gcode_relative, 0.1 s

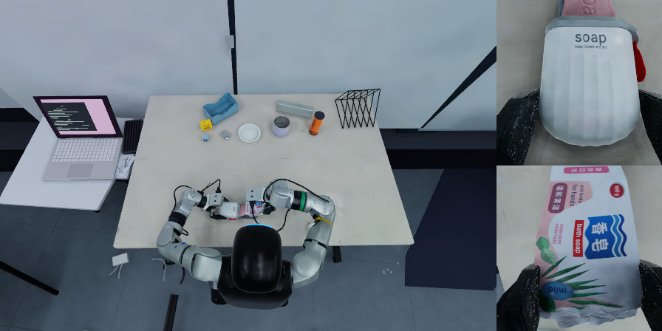R 253 -29 100, -2 18 -98, 100 2 -2, 60. L 250 130 28, -2 -77 -63, -100 1 2, 67. Camera -85 20 1071, 46 3 -89, 6 -100 0

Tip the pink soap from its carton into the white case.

T1 G91 G1 X0.4 Y-5.3 Z-0.1 A0.0 B0.0 C0.0 S19.1
T2 G91 G1 X0.0 Y0.0 Z0.0 A0.0 B0.0 C0.0 S25.8
